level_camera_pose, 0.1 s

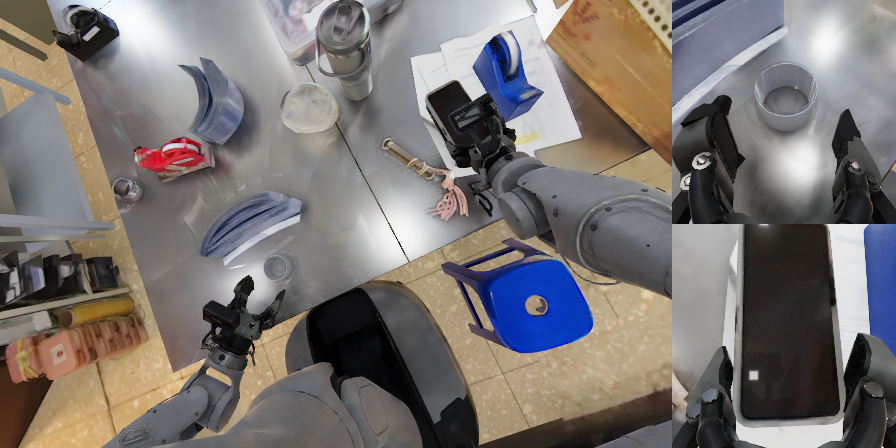R 144 646 237, -28 63 72, 89 -11 44, 89. L -299 627 -93, 31 37 88, 94 0 -33, 74. Camera 682, -21 97 7, 98 21 0
R536661309472563572589489544089 L425657227531537588594500467074

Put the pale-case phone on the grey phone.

R536663309472564572589489544066 L425657227531537588594500467072
